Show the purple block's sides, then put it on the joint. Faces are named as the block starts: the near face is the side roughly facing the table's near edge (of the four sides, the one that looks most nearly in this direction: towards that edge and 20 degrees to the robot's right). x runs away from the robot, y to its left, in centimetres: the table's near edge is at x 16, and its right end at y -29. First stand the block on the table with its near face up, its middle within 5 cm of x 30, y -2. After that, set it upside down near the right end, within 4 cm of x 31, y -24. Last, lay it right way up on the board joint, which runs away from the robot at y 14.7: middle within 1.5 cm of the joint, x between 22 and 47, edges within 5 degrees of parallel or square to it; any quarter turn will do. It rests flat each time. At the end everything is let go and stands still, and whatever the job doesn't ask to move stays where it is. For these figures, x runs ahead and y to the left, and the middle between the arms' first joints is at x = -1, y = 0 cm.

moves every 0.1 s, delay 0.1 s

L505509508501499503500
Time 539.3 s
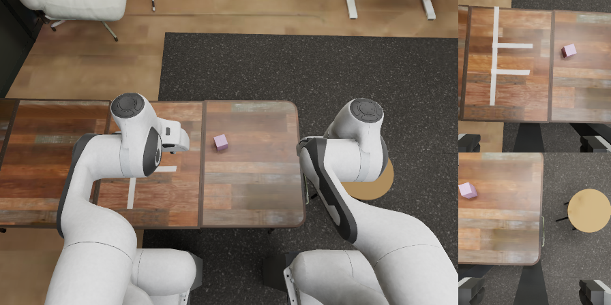C569 R576720332501600500600499500078e572634217 L450718336501600503600499500079e449634219

L510518517501498506500
L517530526501497510500
L520541532501496514500
L524553538501496516500
L526560543502495517500
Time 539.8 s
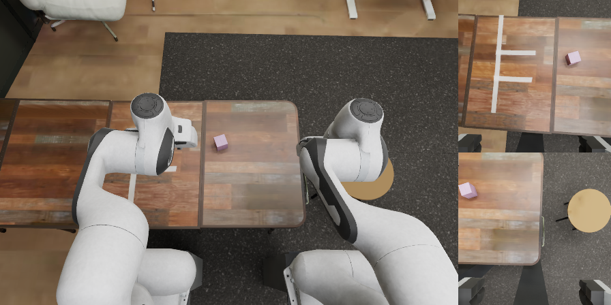C569 R576720332501600500600499500078e572634217 L455723342492599507600508503078e451631227

L528564545503495516500
L530565547504495515500
L531565546505496512500
L532566545506496510500
L533568543508497506500
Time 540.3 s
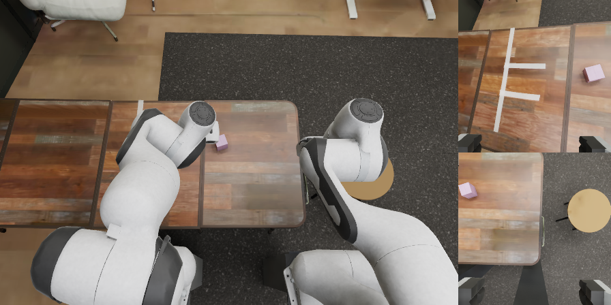C569 R576720332501600500600499500078e572634217 L466744355469594515595530509078e456628256

L535570541509497504500
L537573538511498501500
L538574535512498499500
L539576530515498497500
L538576527517499495500
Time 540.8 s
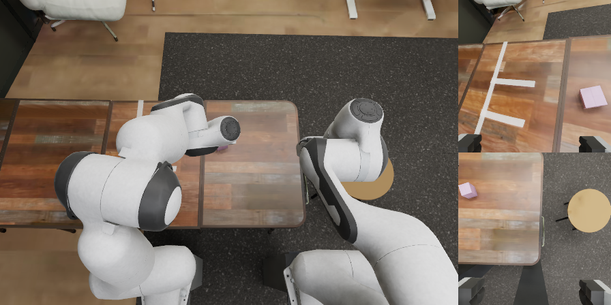C569 R576720332501600500600499500078e572634217 L478767367462588530592534517078e454635288

L536576522520499494500
L536576519522499492500
L534576515525498491500
L534576513527497490500
L530567509525497491500
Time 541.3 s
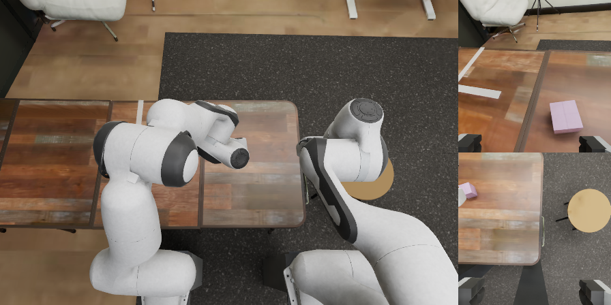C569 R576720332501600500600499500078e572634217 L490792373469579554595519525078e460652311

L526559506522497492500
L520547505519498494500
L515538505517498494500
L509525505512499496500
L505515505507499497500
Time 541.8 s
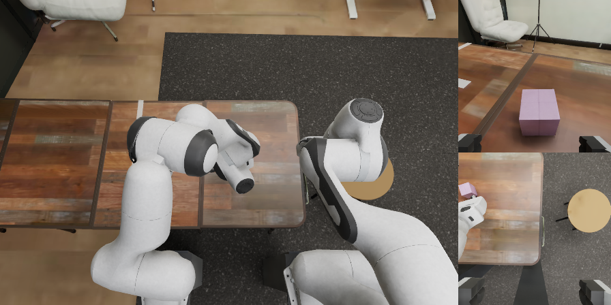C569 R576720332501600500600499500078e572634217 L498811373474564572595504532078e469668321

L502508505504500499500
L501504506
L500503504
L500504503
L500504502
